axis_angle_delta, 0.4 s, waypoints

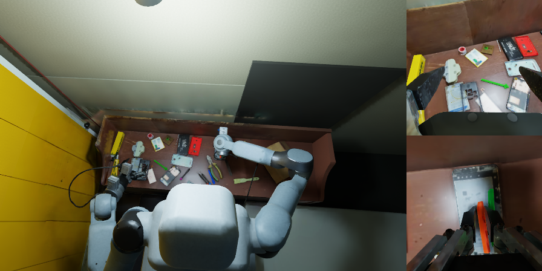R 472 -88 19, 26 -1 -97, -5 -100 0, 15. L 298 341 218, 79 -20 -59, -25 -97 -2, 101. Camera 35 -7 1331, 36 2 -93, 6 -100 0

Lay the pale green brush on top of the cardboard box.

right position: -0.1 -0.1 2.7; rotation: -0.94 0.34 0.08 0.1; gripper: 1.5
